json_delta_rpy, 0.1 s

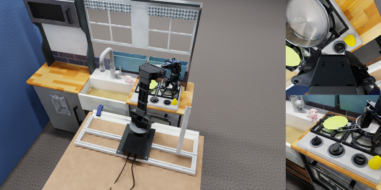R 286 -97 90, -13 10 -99, -64 -77 0, 49. Camera -605 -182 895, 69 19 -70, 27 -96 0

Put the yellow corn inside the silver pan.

{"arm": {"position": {"x": -6.7, "y": -8.7, "z": 0.0}, "rotation": {"roll": -1.2, "pitch": -1.3, "yaw": -0.4}, "grip": 1.00}}
